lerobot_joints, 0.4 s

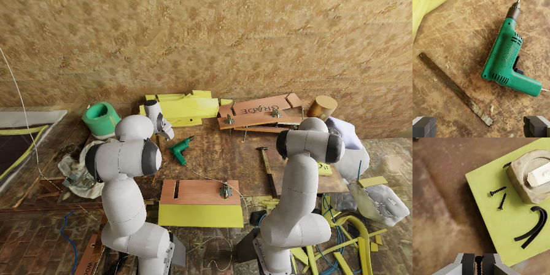R joints 1 37 -40 -119 37 143 14, 443 -675 93, -1 -2 -100, -54 -84 2, 6. L joints -14 18 15 -115 -6 133 82, 598 305 213, -1 0 -100, -55 -84 0, 76. Camera -117 35 1091, 62 -2 -79, -4 -100 -1
{"right_j1.pos": 0.7, "right_j2.pos": 36.5, "right_j3.pos": -39.7, "right_j4.pos": -118.9, "right_j5.pos": 37.2, "right_j6.pos": 142.8, "right_j7.pos": 13.7, "right_grip.pos": 8, "left_j1.pos": -14.0, "left_j2.pos": 18.2, "left_j3.pos": 14.6, "left_j4.pos": -115.4, "left_j5.pos": -6.0, "left_j6.pos": 132.5, "left_j7.pos": 82.5, "left_grip.pos": 98}

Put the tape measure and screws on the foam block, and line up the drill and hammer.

{"right_j1.pos": -6.5, "right_j2.pos": 43.4, "right_j3.pos": -36.8, "right_j4.pos": -110.1, "right_j5.pos": 39.8, "right_j6.pos": 140.1, "right_j7.pos": 11.8, "right_grip.pos": 5, "left_j1.pos": -14.0, "left_j2.pos": 18.2, "left_j3.pos": 14.6, "left_j4.pos": -115.4, "left_j5.pos": -6.0, "left_j6.pos": 132.5, "left_j7.pos": 82.5, "left_grip.pos": 100}
